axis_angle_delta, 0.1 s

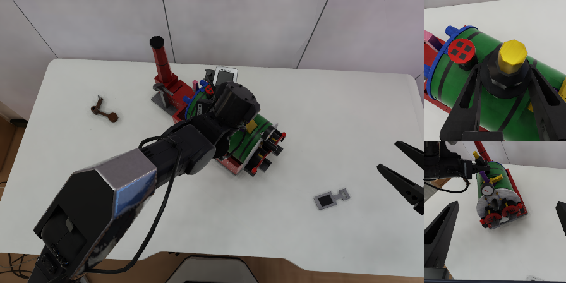R 316 -302 279, 71 70 -11, 61 -68 -41, 97. L 481 -7 179, 80 -12 -58, -14 -99 0, 43. Camera 146 11 729, 39 1 -92, 4 -100 0

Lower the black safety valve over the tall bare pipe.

right gripper: 9.7
left gripper: 0.0
